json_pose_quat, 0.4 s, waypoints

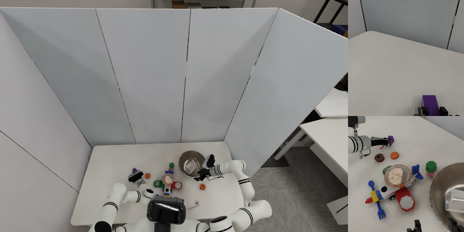R 354 -228 196, 18 54 -82, 84 -52 -16, 50. L 457 222 37, 72 39 -58, 48 -88 0, 24. Camera -84 -34 1295, 66 -4 -75, -4 -100 1
{"right": {"position": [0.354, -0.228, 0.196], "rotation": [0.208, -0.846, -0.441, -0.216], "gripper": 0.050}, "left": {"position": [0.457, 0.222, 0.037], "rotation": [0.112, -0.862, -0.218, -0.443], "gripper": 0.024}}

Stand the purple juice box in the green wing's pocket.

{"right": {"position": [0.354, -0.220, 0.187], "rotation": [0.208, -0.838, -0.457, -0.216], "gripper": 0.059}, "left": {"position": [0.456, 0.222, 0.042], "rotation": [0.111, -0.862, -0.218, -0.444], "gripper": 0.007}}
